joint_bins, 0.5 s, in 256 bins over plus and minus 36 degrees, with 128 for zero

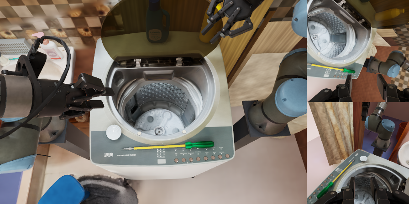R joints -29 -54 -127 -60 132 -55, 116 -152 381, -41 67 -62, 82 57 8, 32. L joints -179 -43 -132 -53 105 -108, -55 130 362, 30 -64 -71, 30 -64 71, 48. Camera -274 5 824, 40 1 -92, -3 -100 -2

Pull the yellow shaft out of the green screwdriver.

179 89 140 127 87 49 94 128 128 128 128 128 128 140
